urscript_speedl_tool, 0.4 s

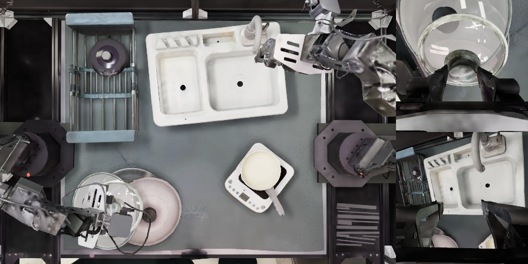R 159 649 164, -42 88 22, 90 44 -7, 54. L -220 813 -196, 25 96 -13, 17 9 98, 41. Camera 959, 1 100 2, 100 -1 0

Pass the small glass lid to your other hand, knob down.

speedl(in_tool([-0.194, 0.011, -0.128, 0.66, 0.10, 0.52]), a=5) # right
rq_move(0) # right
speedl(in_tool([-0.114, 0.153, -0.027, -0.15, -0.10, -0.02]), a=5) # left
rq_move(255) # left
